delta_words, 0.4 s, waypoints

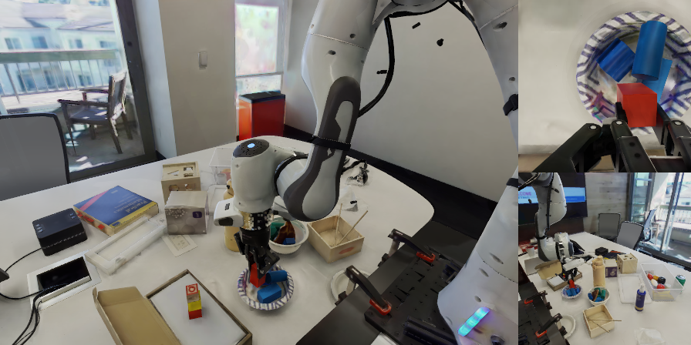R 6 551 504, 5 100 5, 69 0 -73, 29. Camera 648, 1 47 88, 100 -2 0

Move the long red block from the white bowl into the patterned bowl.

R left 6 down 8 away 1 tipaway 0 close 29
